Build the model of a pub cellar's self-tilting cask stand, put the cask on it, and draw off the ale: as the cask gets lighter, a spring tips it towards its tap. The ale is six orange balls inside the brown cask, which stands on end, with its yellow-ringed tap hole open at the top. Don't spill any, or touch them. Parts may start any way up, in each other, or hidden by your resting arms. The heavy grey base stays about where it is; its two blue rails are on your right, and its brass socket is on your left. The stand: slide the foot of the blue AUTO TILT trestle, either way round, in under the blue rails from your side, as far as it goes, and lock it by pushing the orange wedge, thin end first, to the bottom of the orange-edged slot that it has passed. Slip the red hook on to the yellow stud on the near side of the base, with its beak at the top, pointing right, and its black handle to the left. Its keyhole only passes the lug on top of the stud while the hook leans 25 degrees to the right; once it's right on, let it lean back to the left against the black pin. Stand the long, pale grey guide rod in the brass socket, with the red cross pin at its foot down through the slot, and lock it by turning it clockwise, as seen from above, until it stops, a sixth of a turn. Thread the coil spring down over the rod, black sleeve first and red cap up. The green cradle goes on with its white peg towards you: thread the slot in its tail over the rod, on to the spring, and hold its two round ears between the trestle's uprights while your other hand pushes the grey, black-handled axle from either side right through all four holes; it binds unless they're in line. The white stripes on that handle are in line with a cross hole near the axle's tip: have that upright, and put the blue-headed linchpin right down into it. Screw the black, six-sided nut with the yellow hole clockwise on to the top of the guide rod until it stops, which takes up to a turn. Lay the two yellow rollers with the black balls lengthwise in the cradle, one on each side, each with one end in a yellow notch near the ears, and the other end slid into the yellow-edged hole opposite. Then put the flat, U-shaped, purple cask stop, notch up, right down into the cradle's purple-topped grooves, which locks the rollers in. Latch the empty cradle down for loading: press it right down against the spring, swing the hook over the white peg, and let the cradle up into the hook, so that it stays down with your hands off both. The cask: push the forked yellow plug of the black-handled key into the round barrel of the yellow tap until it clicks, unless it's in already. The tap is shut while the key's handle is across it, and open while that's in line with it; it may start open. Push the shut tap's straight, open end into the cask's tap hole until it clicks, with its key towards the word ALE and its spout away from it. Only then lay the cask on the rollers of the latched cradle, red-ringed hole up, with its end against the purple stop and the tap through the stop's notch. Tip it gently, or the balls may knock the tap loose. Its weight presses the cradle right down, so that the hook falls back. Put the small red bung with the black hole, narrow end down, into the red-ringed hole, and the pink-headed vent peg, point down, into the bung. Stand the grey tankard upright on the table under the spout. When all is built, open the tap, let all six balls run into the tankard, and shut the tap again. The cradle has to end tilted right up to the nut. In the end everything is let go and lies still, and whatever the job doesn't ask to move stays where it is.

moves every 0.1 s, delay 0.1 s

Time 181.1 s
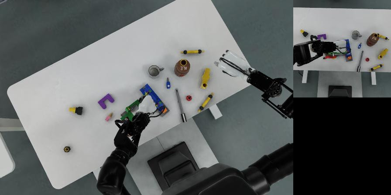C583 R584788321465592484425483564026e659727252 L500831275482597483573525563015e474733212

hold
hold
R496508490501495498509
R491517480501489495509
R483530464500480492506
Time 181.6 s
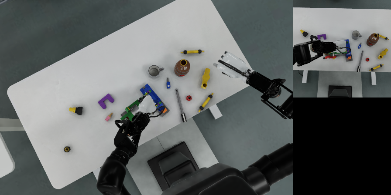C583 R583791318468593484422484560030e659727253 L500831275482597483573525563015e474733212

R477539455501474489500
R475544448500471488500
R474544447500470488500
R473545447500470488500
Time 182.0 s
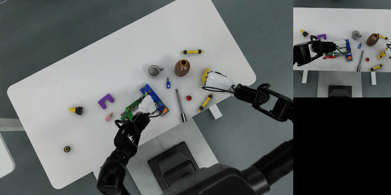C583 R575806300491597479404497526032e654728259 L500831275482597483573525564015e474733212

R472545446500470488500
R474542449500472489500
R476539451500474490500
R482528463500481492500
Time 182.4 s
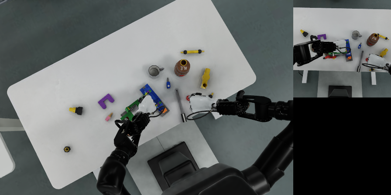C583 R566824281516597482402514486032e641730270 L500831275482597483573525564015e474733212

R487519474499486494500
R493509488500493498500
R498503496
hold
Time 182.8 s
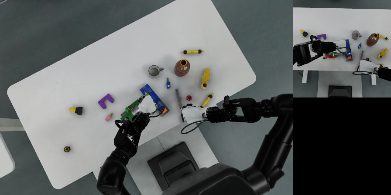C583 R561831272525596486406520471032e631733276 L500831275482597483573525564015e474733212

hold
hold
R492509494
R485517491
R480526486
